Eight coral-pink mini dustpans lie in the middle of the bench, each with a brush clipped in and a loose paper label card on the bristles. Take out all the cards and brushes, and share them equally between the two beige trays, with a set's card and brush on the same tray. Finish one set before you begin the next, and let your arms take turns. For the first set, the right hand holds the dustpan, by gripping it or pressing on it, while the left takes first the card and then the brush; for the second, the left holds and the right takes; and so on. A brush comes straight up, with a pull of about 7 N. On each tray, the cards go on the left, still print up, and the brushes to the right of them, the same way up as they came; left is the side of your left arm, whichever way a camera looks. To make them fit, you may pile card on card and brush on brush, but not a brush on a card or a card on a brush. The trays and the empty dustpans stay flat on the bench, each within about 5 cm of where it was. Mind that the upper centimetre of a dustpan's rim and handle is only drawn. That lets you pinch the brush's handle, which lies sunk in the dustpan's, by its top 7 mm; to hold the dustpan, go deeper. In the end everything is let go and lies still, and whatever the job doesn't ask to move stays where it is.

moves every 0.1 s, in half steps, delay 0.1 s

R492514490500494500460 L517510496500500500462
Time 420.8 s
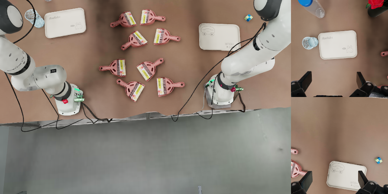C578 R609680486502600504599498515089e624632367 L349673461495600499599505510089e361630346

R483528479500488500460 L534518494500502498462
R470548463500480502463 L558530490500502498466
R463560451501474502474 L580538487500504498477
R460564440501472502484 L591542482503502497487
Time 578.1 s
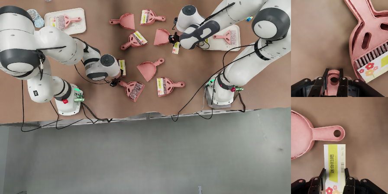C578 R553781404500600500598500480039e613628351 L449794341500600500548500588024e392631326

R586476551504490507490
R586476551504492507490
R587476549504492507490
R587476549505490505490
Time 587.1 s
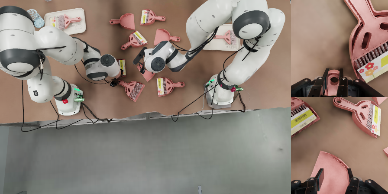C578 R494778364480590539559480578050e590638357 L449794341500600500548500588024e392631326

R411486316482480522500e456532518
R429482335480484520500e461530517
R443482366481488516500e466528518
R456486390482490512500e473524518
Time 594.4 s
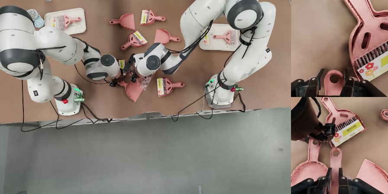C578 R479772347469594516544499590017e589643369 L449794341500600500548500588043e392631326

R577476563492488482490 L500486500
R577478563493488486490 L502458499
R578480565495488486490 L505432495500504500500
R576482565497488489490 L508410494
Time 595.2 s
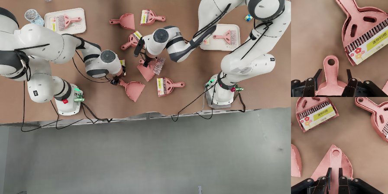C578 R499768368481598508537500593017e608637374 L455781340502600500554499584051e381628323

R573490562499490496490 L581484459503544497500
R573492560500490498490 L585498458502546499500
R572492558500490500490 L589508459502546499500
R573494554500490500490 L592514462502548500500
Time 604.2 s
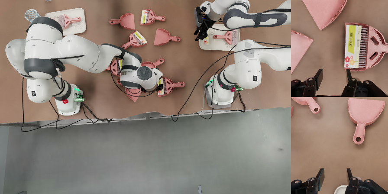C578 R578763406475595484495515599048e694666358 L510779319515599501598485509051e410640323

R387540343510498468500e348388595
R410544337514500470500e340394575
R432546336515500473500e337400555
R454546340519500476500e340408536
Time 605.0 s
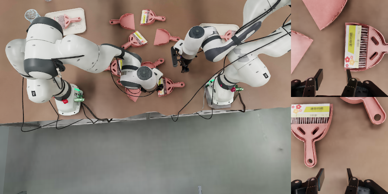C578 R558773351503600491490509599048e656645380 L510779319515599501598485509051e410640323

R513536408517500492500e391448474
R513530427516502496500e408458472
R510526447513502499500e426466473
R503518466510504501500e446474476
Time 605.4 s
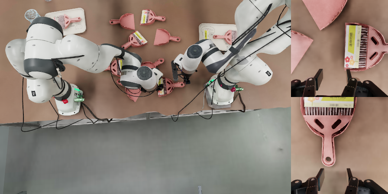C578 R563778338508600498489503599048e644640379 L510779319515599501598485509051e410640323

R494512482506504501500e462480480
R487506493505504503500
R484504496503504505500
R483502496503504505500
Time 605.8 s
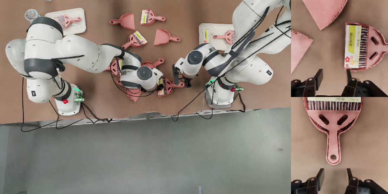C578 R564779336509600500489501599048e641638378 L510779319515599501598485509051e410640323

R483502496503504505500
R484502496503504505500
R486502497
R490502499
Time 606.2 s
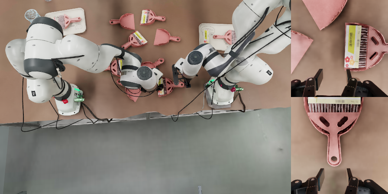C578 R563779335508600500490501600048e640637377 L510779319515599501598485509051e410640323

R493502502
R495500505
R495500505
R495498503
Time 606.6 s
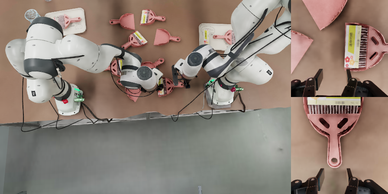C578 R562779335507600501491500600048e638636376 L510779319515599501598485509051e410640323

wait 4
R500500498 L499500498
R501500496 L499500496
R501500496 L499500496
L499500496
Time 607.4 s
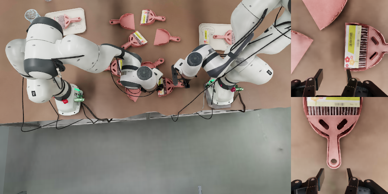C578 R562779335507600501491500600048e638636375 L510779319515599501598485509051e410640323

L499500496
L499500496
L499500496
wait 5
R501500496
hold
hold
hold
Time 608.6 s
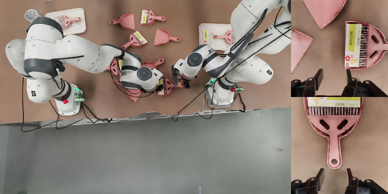C578 R562779335507600501490499600048e638636376 L510779319515599501598485509051e410640322

hold
hold
R502500500
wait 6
R501502502
R500502502
R500500502
hold
hold
R500500500
hold
hold
hold
hold
hold
R499516498 L513502514
R499532496500500498500 L526504527
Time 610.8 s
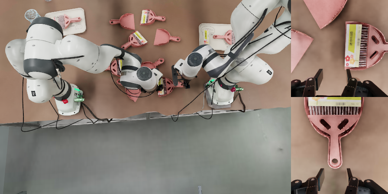C578 R562779335507600500491500600048e636636375 L510778319515599501598485510051e410640323

R501554496 L546508547500504500500
R500566500503498495500 L563512561
R498556508507498496500e387468432 L557516552500506502500
R496538516510496494500e415472435 L543522534499506504500e538530520
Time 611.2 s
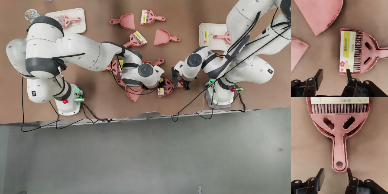C578 R563785332507600496491504600048e630634373 L514777325517598502598482510051e410640324

R489532518509498496500 L539536524499506506500
R486532515506500500500 L538544522499506506500
R489526512e437482432 L532538519499506506500e543536517
R490524514507500498500 L533540523499506506500
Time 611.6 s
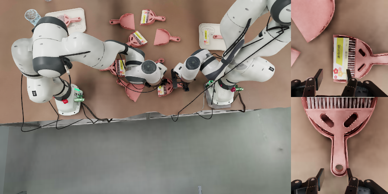C578 R563789332508600498491503600048e620631366 L518780328518598502598482509051e414643325

R490520516507498498500 L528542520499506506500
R490516514506498500500 L525544517499506504500
R488512514506498500500 L522544512499506504500
R488510514 L520542509499506504500
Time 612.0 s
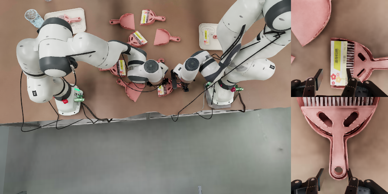C578 R563792333508600499491502600048e614630360 L519784331516599502598484509051e417646327

R489508512 L520538509
R489506510e480498474 L522534510
R489504510 L522534510
R490502508 L521534507
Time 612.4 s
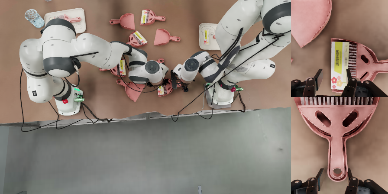C578 R563793333509600499490501600048e613630357 L520787331515599502598485509051e419648327

R490502508 L521530507
R490502508 L521524507
R492502508 L521520507
R494500507 L521516507
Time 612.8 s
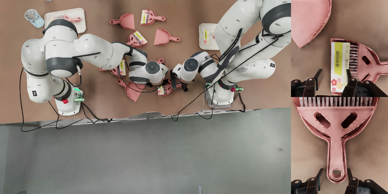C578 R562793333509600500490501600048e612630357 L520789331515599501598485509051e420649327

R497500503 L519516507
L519516507
L516516508
L511514507
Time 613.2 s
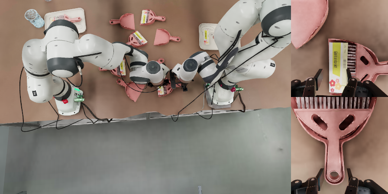C578 R562793334509600501490500600048e611629355 L521790331515599501599485508051e421650328

L507508504
hold
L501496496
L497494495
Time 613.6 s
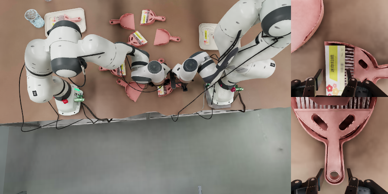C578 R562793334509600501490500600048e611629355 L522792332515599501599485506051e423652328

L495494495
L495496497
L494496499
L494496500
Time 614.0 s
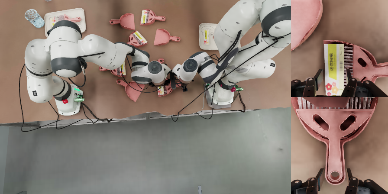C578 R562793334508600501490500599048e611629355 L523791332515599501599485506051e423652328

L494496500
L494496500
L494496500
L494496500
L494502499
L494508499
L496514499
L498514500
R502500499498500500460 L500518500
R502500499498500500460 L502520500
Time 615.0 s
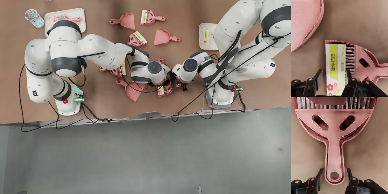C578 R562793334508600501490500600046e611629355 L522792332515599501599485506051e423652329

R502500499500500500460 L504520501
R502500500500500500466 L506518501
R502500500500500500476 L506516501
R502502500500500500476 L508516502
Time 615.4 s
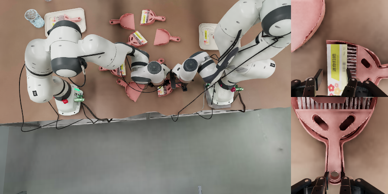C578 R562793334508600501491500600023e611629355 L521792332514599501599486506051e423652329

R502502500500500500476 L508514502
L506514501
L506510501
L506508501
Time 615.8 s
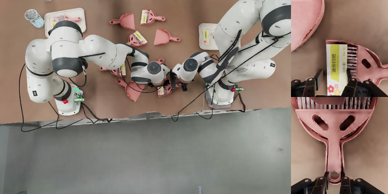C578 R562793334508600501491500600023e611629355 L522794331515599501599485506051e424653329

L504504501
L504504501
L504504501
L504504501
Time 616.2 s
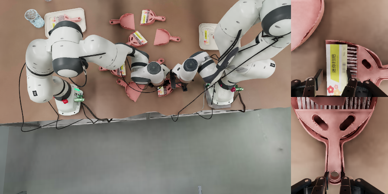C578 R562793334508600500491500600023e611629355 L522794332515599501599485506051e424653329

L504502501
hold
hold
hold
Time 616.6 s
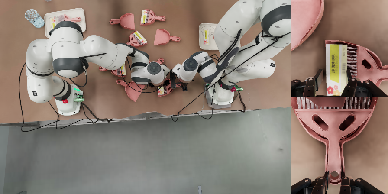C578 R562793334508600500491501600023e611630355 L522794332515599501599485506051e424653329

hold
hold
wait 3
L500500502500500500460
L500500502500500500460
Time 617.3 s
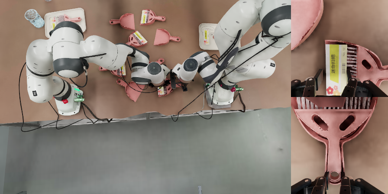C578 R562793334508600500491500600023e611629355 L523794332516599501599484506047e424653329

L498500501500500500460
L494504500500500502460
L494504499500500502460
L494504499500500502461
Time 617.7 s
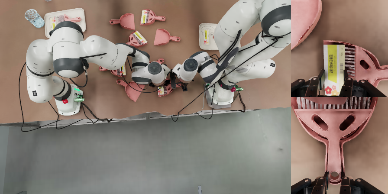C578 R562793334508600500491500600023e611629355 L523794332516599501599484507039e424653329

L494484500
L494464499
L482438506
L472412513
L461396517
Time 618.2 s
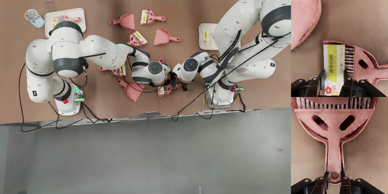C578 R562794334508600500491500600023e611629355 L524792332516599502599484507039e423652329

L430410525
L399430530497500505490
L392440536
R497498503 L379456537
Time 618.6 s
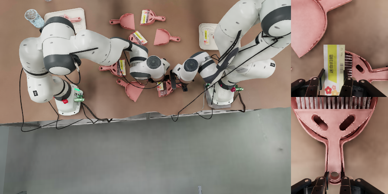C578 R562794333508600500490500600023e611629355 L520783338515599503598485508039e418647329

R497498503 L372468533495502503490
R497498503 L373474529496502501490
R497498503 L375476528
R497498503 L377476528496504499490
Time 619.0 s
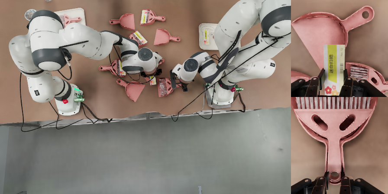C578 R562794333508600500490500600023e611629355 L507781347513599503599487510039e410641331

R497498503 L379476529
R497498503 L381476529496502499490
R497498503 L381476529
R497498503 L383478528
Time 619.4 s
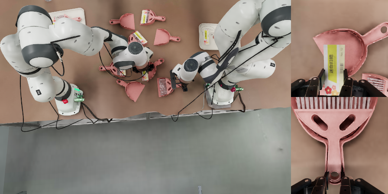C578 R562794334508600500490500600023e611629355 L494781354511599502599489511039e403637332

L383478528
L383478530499504498490
L383478530
R499498496 L384478532499502498490
